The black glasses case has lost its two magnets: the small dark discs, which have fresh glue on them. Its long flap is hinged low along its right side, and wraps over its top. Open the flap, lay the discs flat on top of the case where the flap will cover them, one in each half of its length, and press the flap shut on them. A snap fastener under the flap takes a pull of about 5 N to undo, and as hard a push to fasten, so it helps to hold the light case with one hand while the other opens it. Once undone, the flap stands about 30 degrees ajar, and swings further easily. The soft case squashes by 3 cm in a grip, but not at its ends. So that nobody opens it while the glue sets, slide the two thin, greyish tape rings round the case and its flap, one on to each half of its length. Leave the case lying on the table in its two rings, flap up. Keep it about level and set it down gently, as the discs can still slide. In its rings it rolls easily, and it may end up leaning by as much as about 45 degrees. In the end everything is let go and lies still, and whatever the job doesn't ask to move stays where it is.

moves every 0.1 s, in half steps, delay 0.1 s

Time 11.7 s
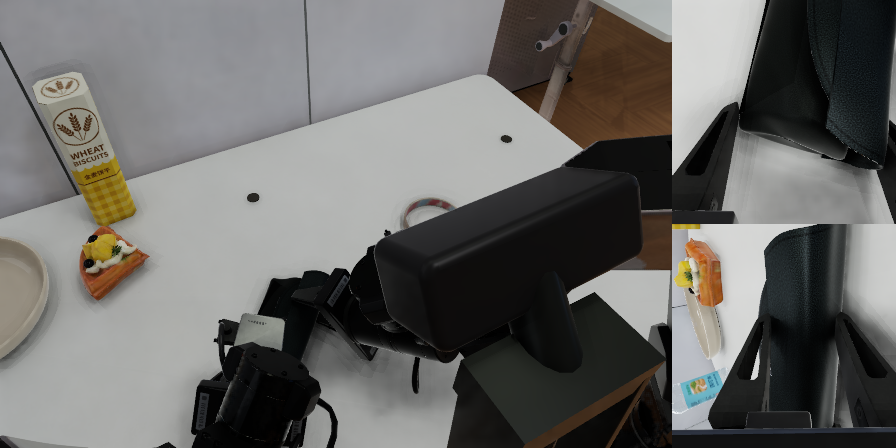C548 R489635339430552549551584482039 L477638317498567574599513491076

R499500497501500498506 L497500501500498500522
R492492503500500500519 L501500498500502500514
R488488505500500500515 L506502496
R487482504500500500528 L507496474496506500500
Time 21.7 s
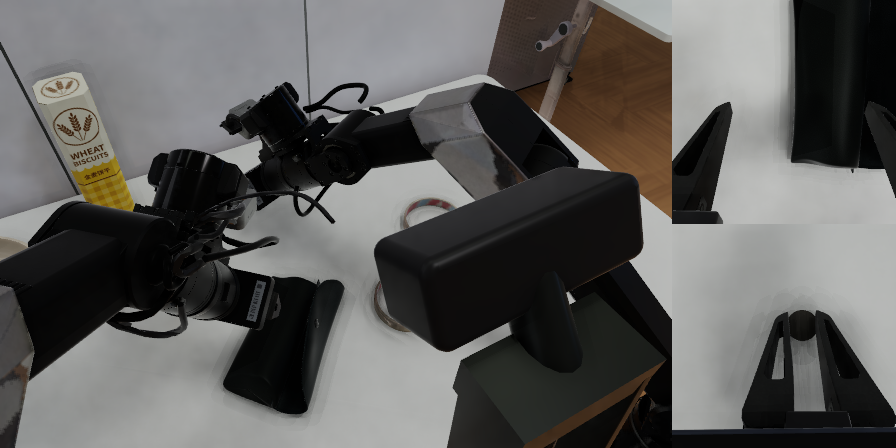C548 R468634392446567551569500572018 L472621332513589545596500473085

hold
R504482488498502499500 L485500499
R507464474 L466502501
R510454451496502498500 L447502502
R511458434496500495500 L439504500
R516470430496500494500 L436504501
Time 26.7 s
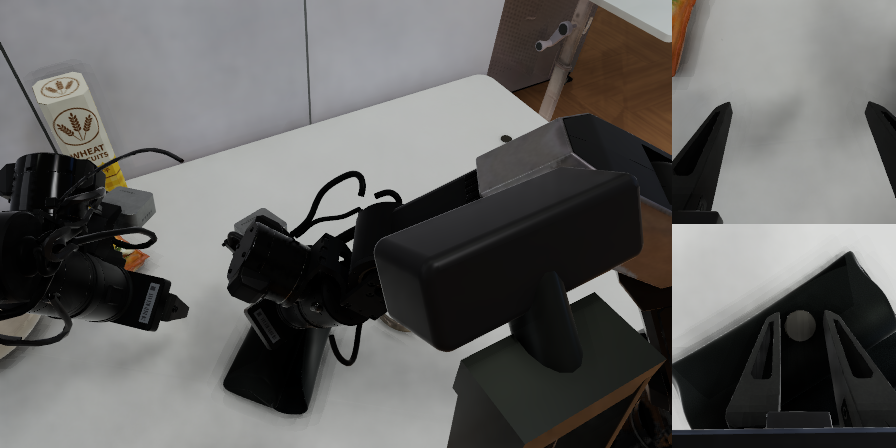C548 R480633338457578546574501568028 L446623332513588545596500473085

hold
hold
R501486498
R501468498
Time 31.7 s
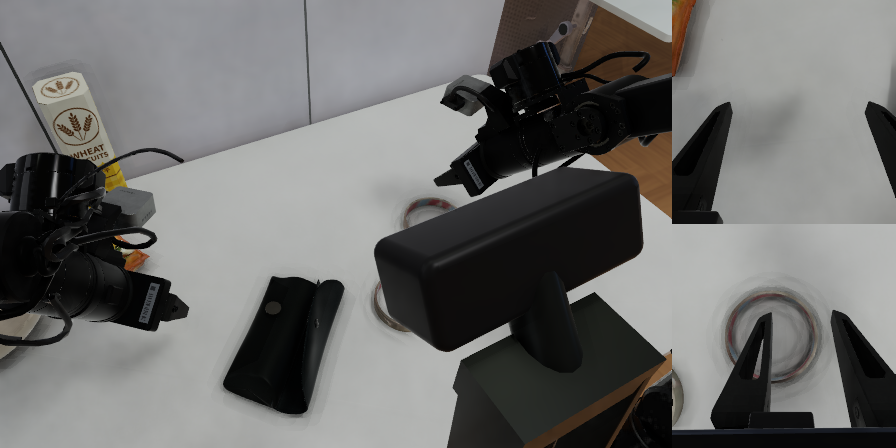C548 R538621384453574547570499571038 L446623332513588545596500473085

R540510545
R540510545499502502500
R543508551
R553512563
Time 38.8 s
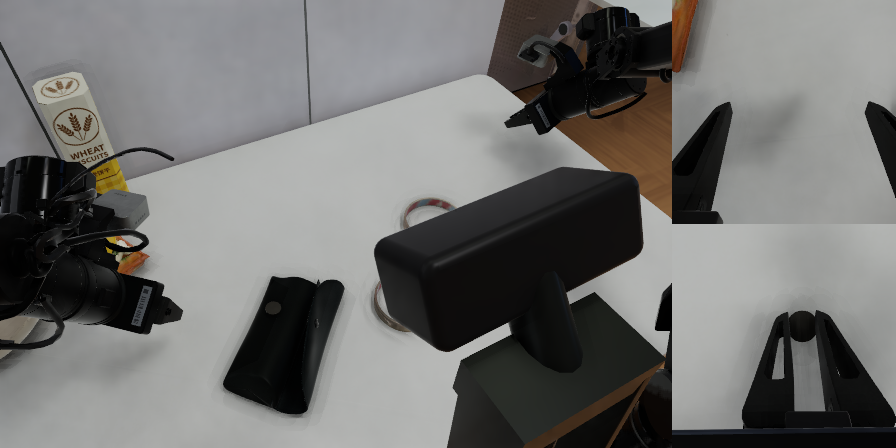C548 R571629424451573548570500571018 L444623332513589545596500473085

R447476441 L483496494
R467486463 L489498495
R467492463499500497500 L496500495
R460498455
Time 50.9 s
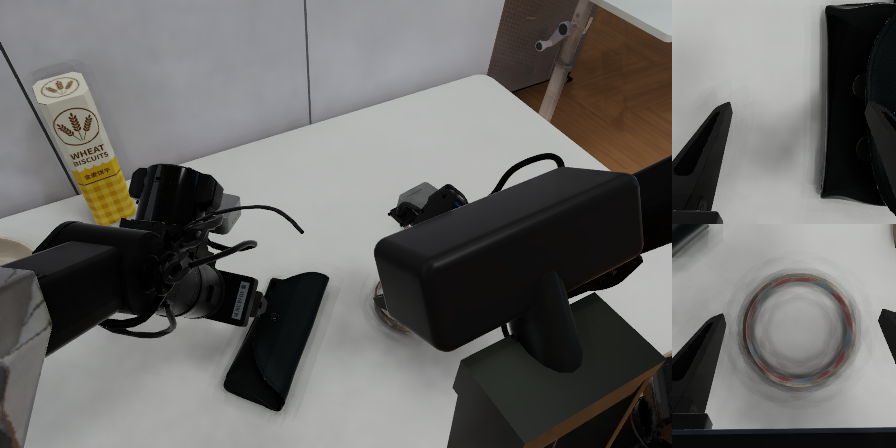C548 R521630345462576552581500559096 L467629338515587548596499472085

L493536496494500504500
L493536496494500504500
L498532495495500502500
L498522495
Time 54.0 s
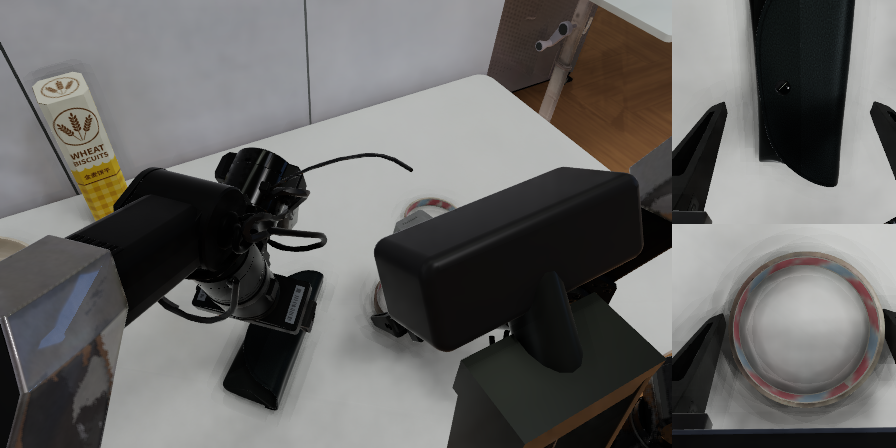C548 R521640345461576552581501559091 L480627329509595529595500470091

R500502500500500500487 L503488504
R500502500500500500488 L503488504
R500500500500500500488 L500488504
L501490503
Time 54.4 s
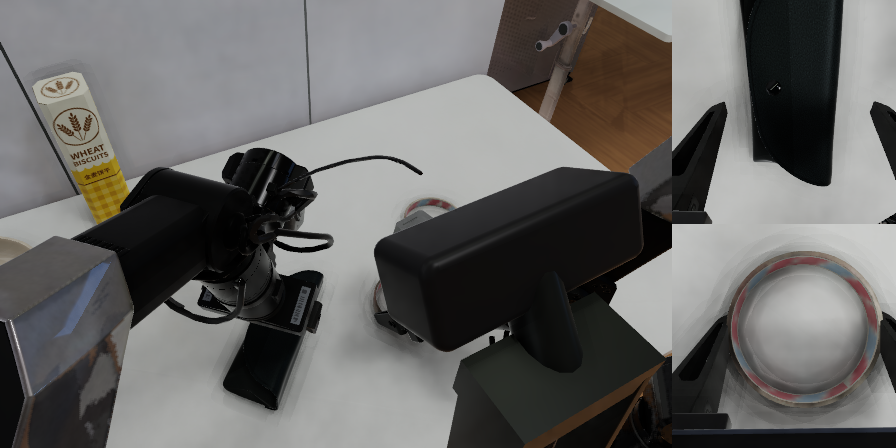C548 R521640345461576552581501559085 L481626329509595529595500470091

L502494501
hold
R500490500
R500480500
R500474500
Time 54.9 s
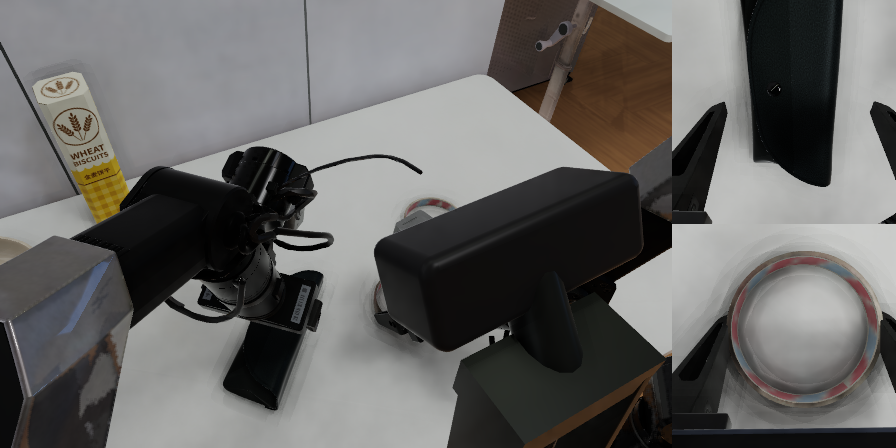C548 R521640344462576552581500559085 L481626330509595529595500470091

R497470501
R496472500
R496476500
R496476503
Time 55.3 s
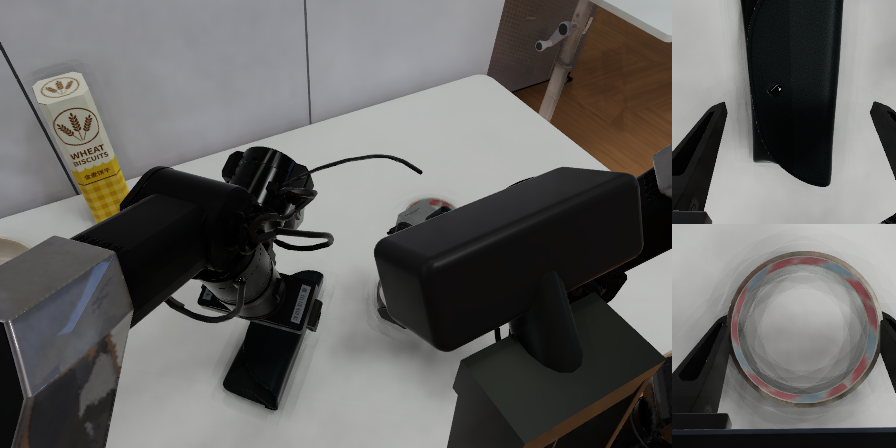C548 R522636344462577552581500559085 L481626330509595530595500470091

R496476503
R495476502
R496482500
R497488501
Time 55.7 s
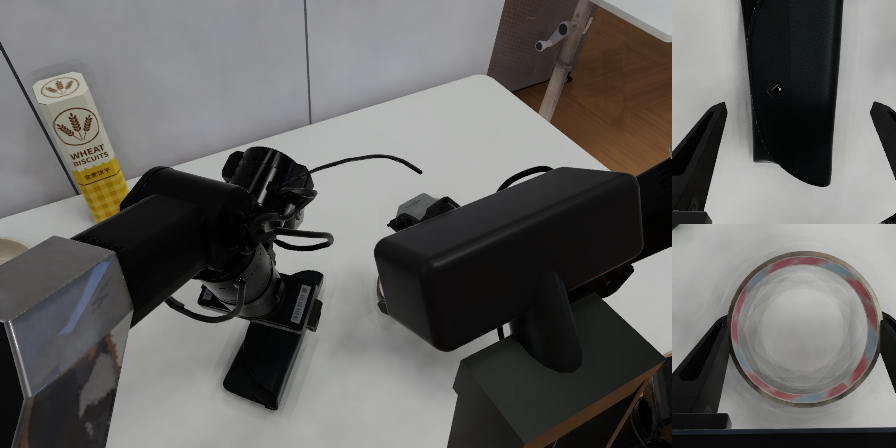C548 R521633345462577552581500559085 L481626330509595530595500470091

R497492501
R497492501
R497492501
R497494501
R497496501
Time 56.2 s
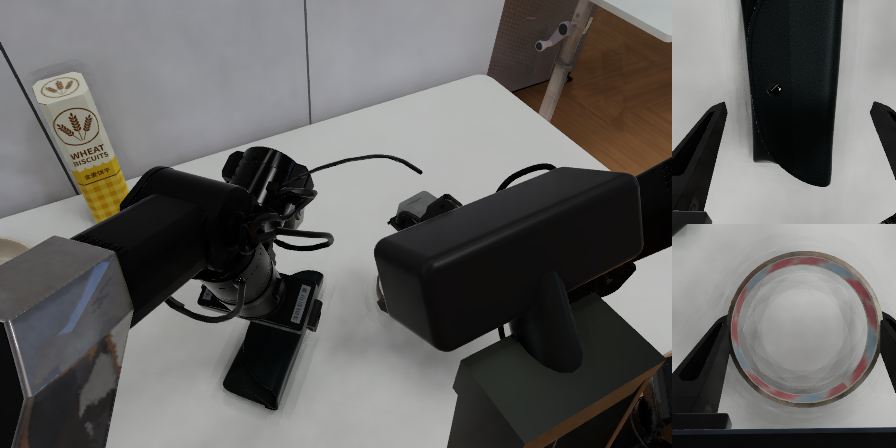C548 R521633345462576552581500559085 L481626330509595530595500470091

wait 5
R495488502485504503490 L502518510497498501500
R488476501472508506490 L503536520497496501500
R483468511468514510490 L504550518
R479472514468514510490 L503558508
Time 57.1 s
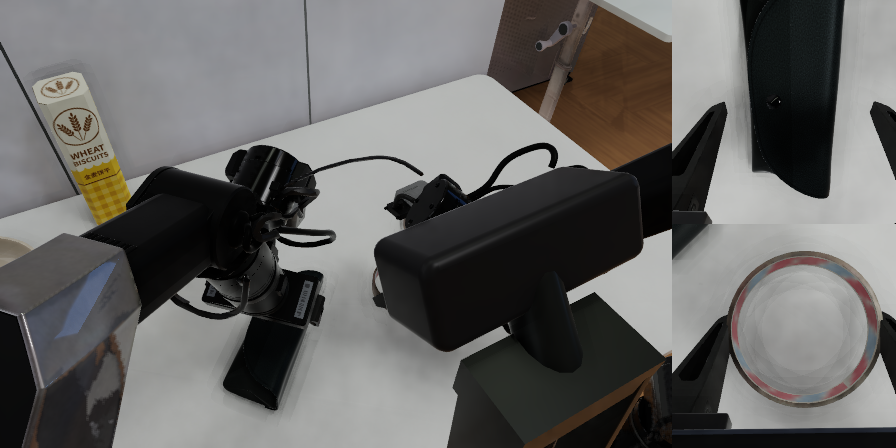C548 R519629344460581542582511557085 L482628332510595531596500471091

R479478519468514510490 L498556499
R477486519466512509490 L496548498
R476492521465512507490 L496530498497498501464
R474496525465514507490 L497514496497498501464
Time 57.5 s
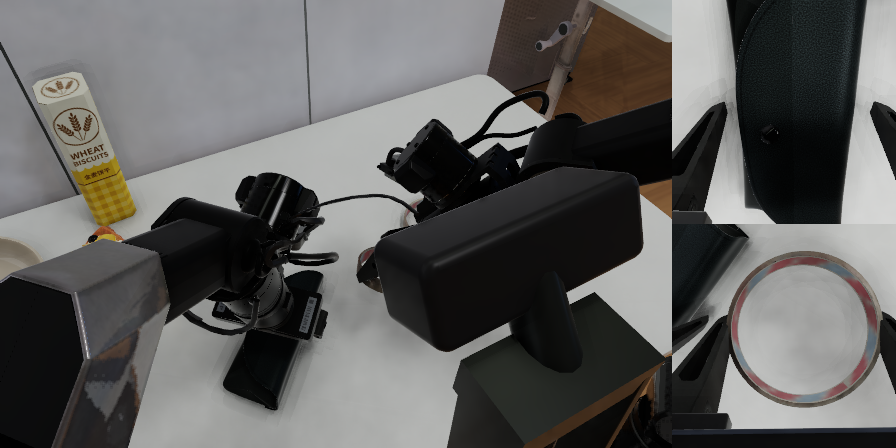C548 R514625345456586524584530545085 L482637333509595530596500472085

R471500526465514507490 L498506499500500500478
R471502526465512507490 L498504499500500500494
R469502525465512507490 L499504497500500500495
R471502526464514509490 L499504497500500500495
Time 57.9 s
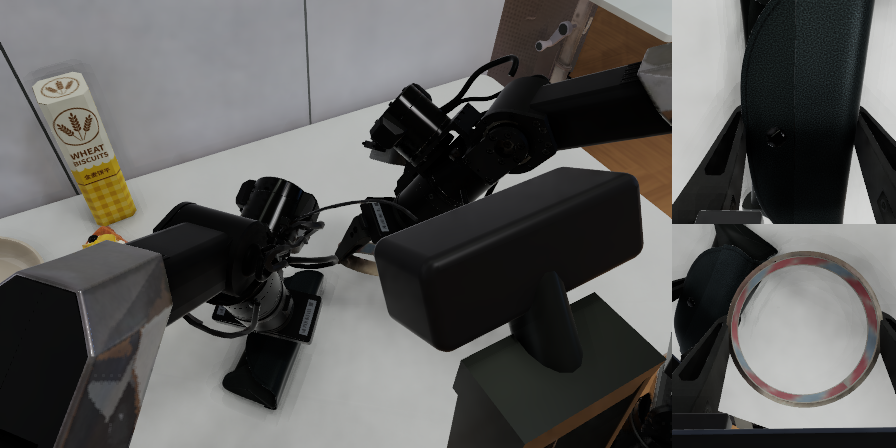C548 R508623348451587505584545530085 L482637333509595531596500472061

R471502526464512509490 L498490499498508499495
R471502526465512507490 L496472498497514501505
R469502525465512507490 L490460497500518500500
R469504525467512508490 L487452500504522497500
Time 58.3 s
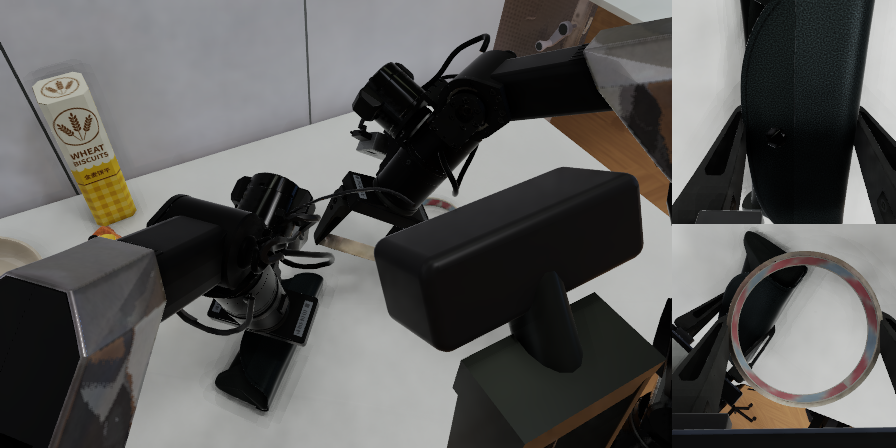C548 R502622351445583487582556510085 L481636332509596527594500466061

R470506523465512507490 L473450495504522497500
R472506519464512509490 L464448495504520497500
R484506514479508505490 L477464497504510497500
R484508510480508503490 L480470499504508497500
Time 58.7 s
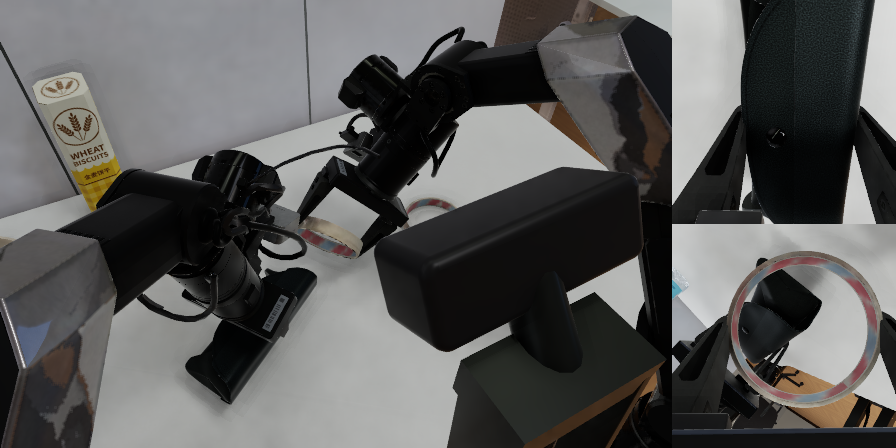C548 R495622354439574472579561491085 L476629330514596525588500452061

R476504503470510507490 L482472495503514499500
R485506508479506505490 L485478499503508499500
R486512506480506503490 L495486502
R481506502477508506490 L501492503
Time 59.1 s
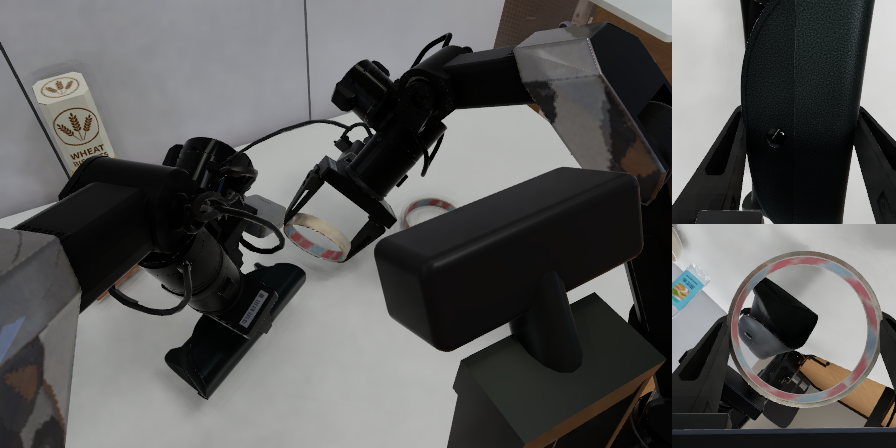C548 R492622354435567464576562477085 L473625330515596525585500447061

R481508502479508505490 L502494501
R487512500483506502490 L504494502
R490510497483504502490 L504494502
R491510495483504502490 L502496501
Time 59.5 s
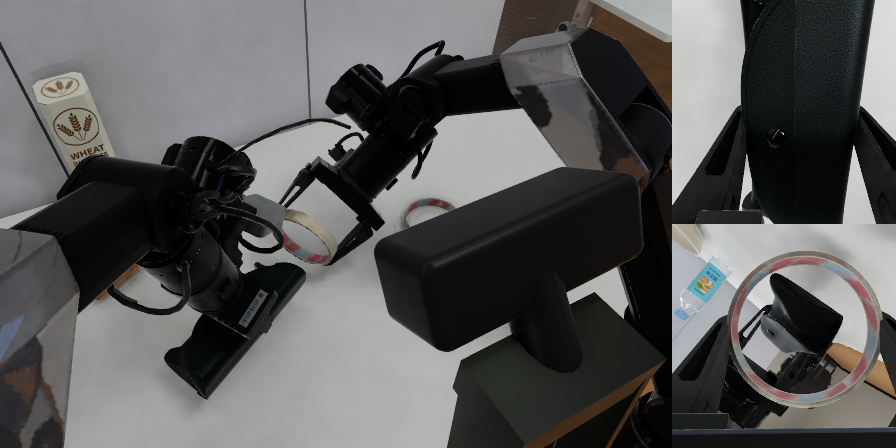C548 R488622353430559458572561466085 L473625330516596525585500447061

R490512497483506502490 L502496501
R491512495486504502490
R497512496493502501490
R500508500
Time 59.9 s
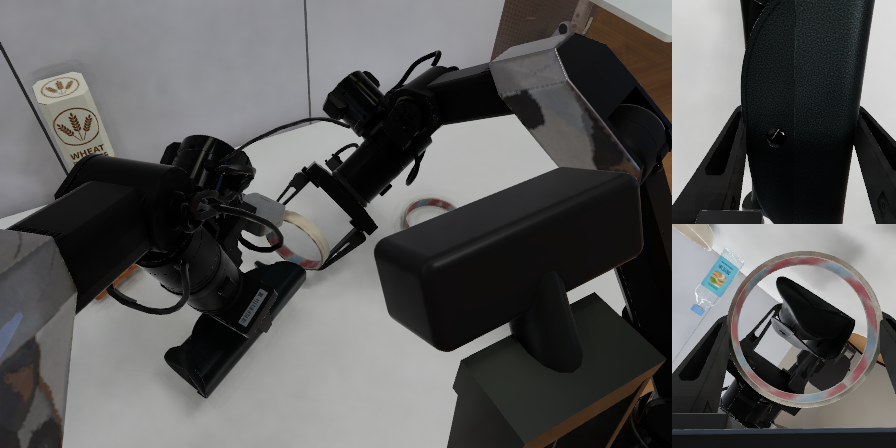C548 R486623353428553455569559458085 L473625330516595525585500447061

R503506499
R500504500
R500504500
R500504500
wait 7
R495510488
R490518477
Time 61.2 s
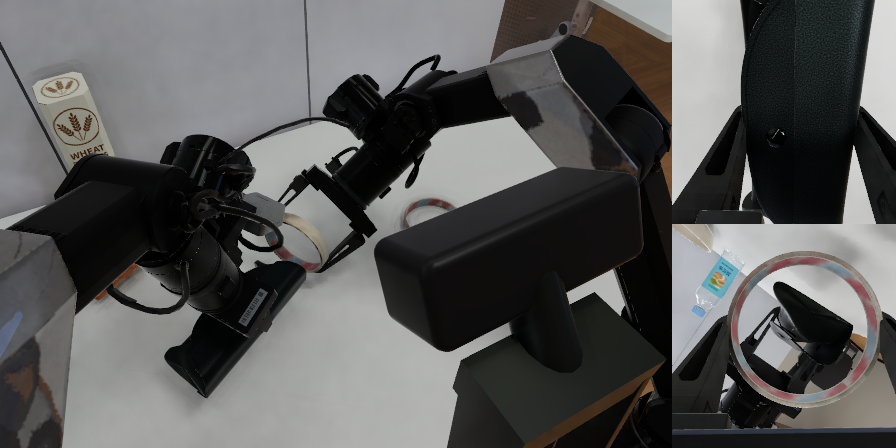C548 R485624353427552455569559457085 L473625330516595525585500447061

R490512472
R491502478
R493494487
R493496487
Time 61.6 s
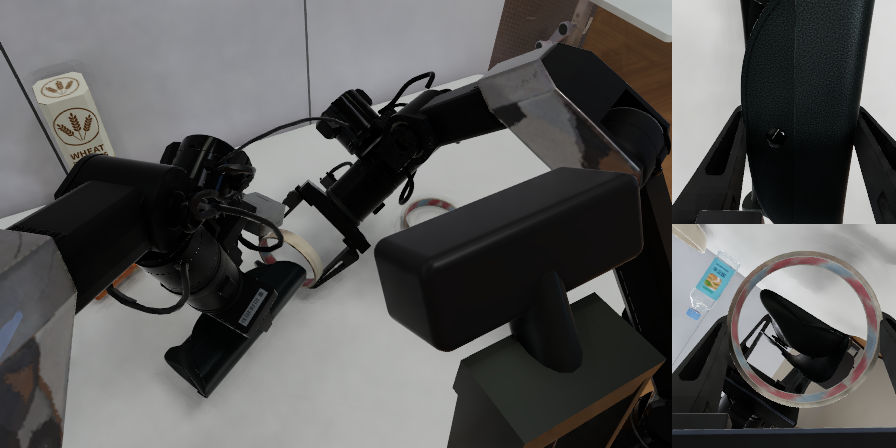C548 R484627349428552454569558457085 L473625330516595525585500447061

R488496492
R486496493
R485498490
R484498487
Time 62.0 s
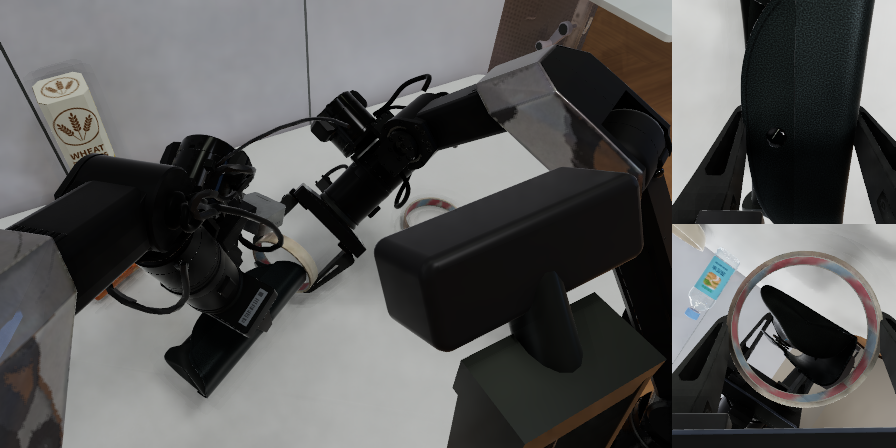C548 R482626347428552454569558457085 L473625330516595525585500447061

R484498478
R485498472
R490498479
R491496482
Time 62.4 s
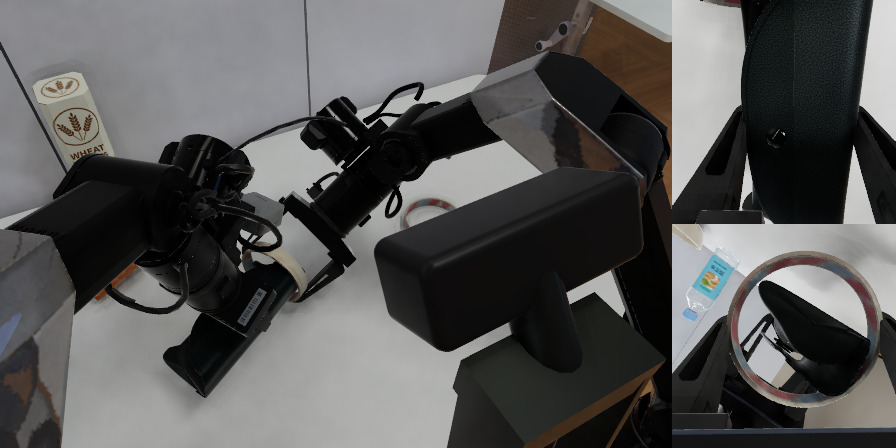C548 R479626343428552454569558457085 L473625330516595525585500447060

R492498485
R491496482
R492496485
R491496486
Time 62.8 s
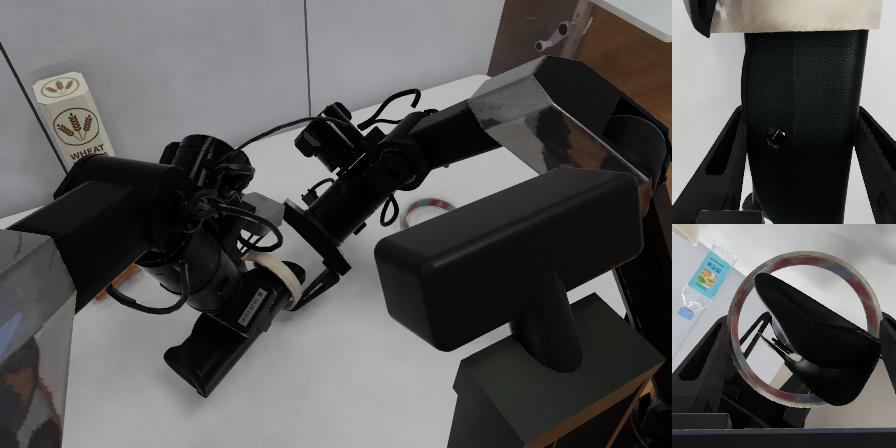C548 R477626340428552454569558457085 L473625330516595525585500447060

R491496486
R492496485
R494496490
R498496495
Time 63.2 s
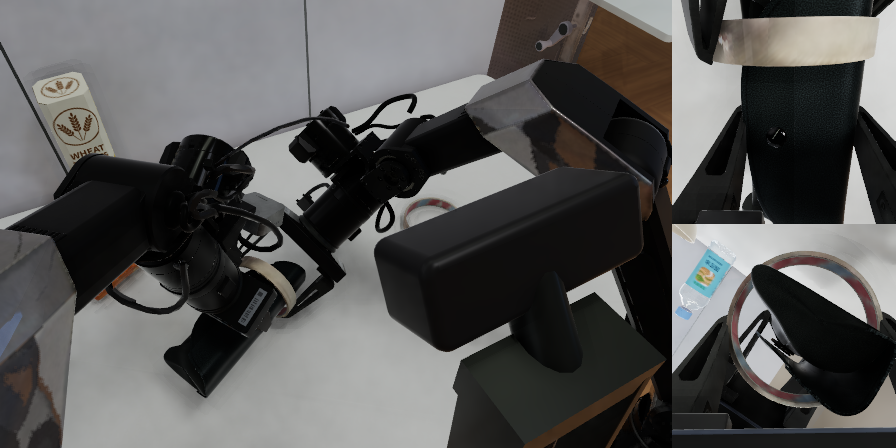C548 R476626338428552454569558457085 L473625330516595525585500447060

hold
hold
hold
hold
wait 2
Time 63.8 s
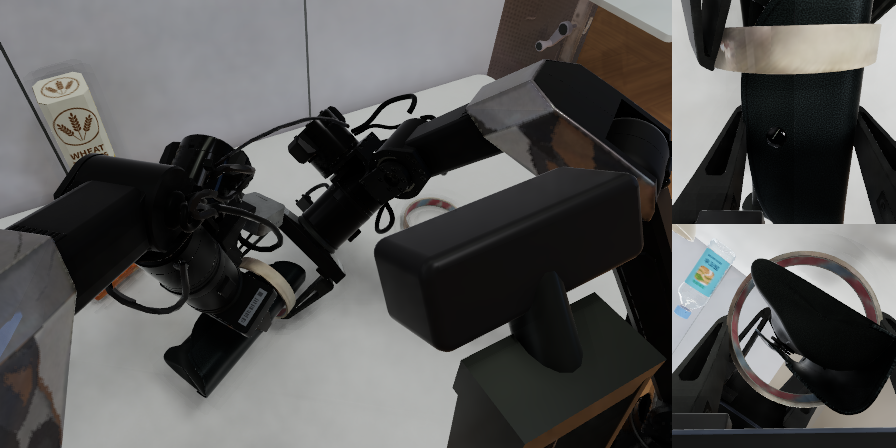C548 R476626338428552455569558457085 L473625330516595525585500447060

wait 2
R501506498
R503510499
R504512497498502499514
R504510497498502499513
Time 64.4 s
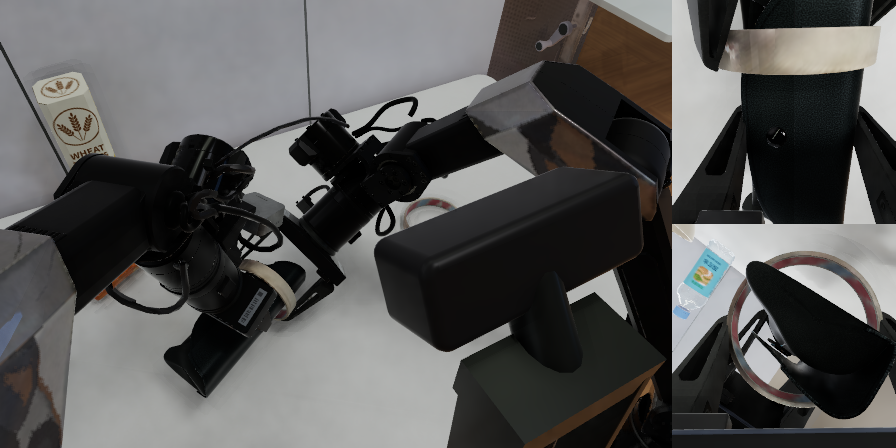C548 R476627338428552455569558457086 L473625330516595525585500447060

R503506499500500500509
hold
R519488512
R536474523
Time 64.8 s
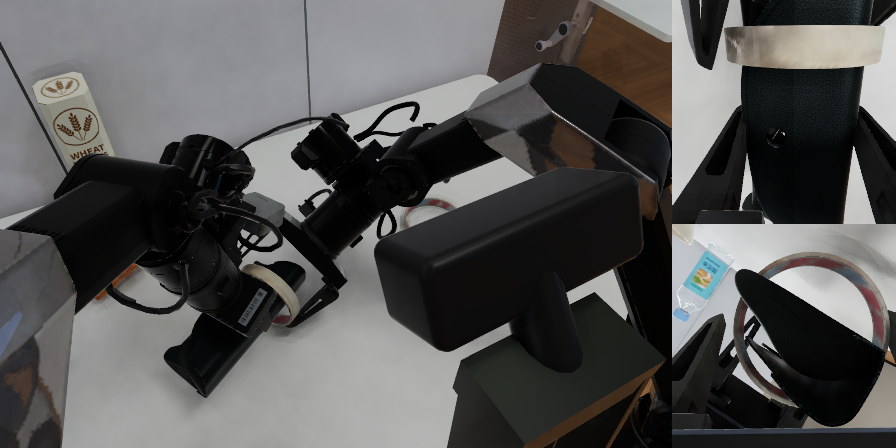C548 R477628337428552455569558457096 L473625330516595525585500447060

R551464537
R556462544
R543472535
R534482531515492501500
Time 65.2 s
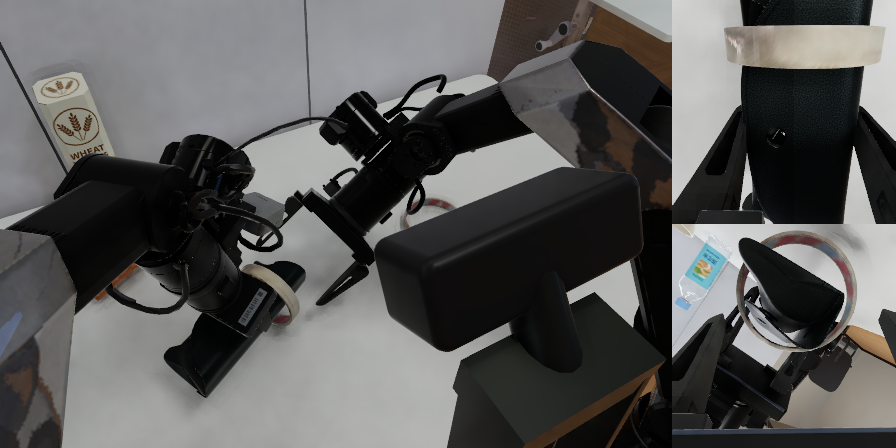C548 R486622343428553455569558457096 L473625330516595525585500447060

R533490528529482504500
R535494533532482503500 L497500505500488500500
R538500535533484501500 L497500510500478500500
R537500533533484501500 L497500514500476500500
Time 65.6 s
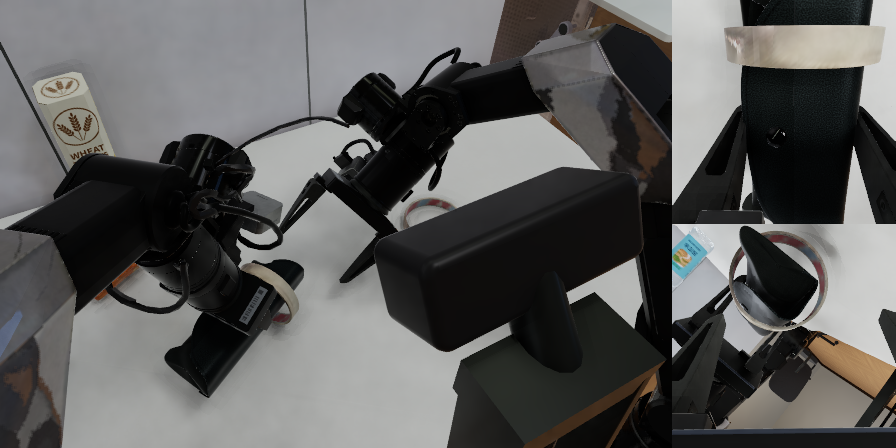C548 R493621347432560457572567480096 L472624330515595526587500451060

R538500531532482503500 L497502514500478500500
R537498533532482503500 L495504513499478502500
R539498534533484501500 L496508512499476502500
R539498534533484501500 L499506511499476502500
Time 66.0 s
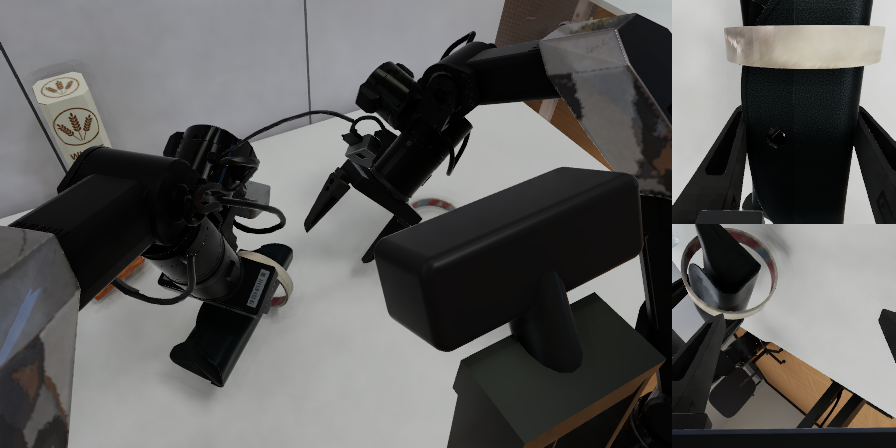C548 R500622353437569464572569508096 L472623333511595530594500467060

R538498531532482503500 L499506511497476501500
R538498531532482503500 L498504513497476501500
R540500532532484503500 L495506513497478501500
R541500530532484503500 L495506513499478502500
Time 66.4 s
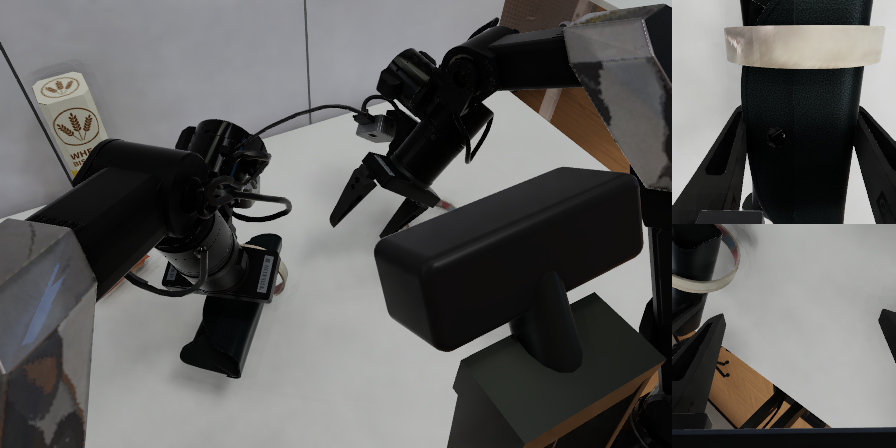C548 R507622358440575473567566536096 L471623336506595531599499484060

R541502530533482501500 L496508512499476502500
R541502530535482502500 L497506510497476501500
R541502530532484503500 L496506512497476501500
R542500528532484503500 L495506513499476502500
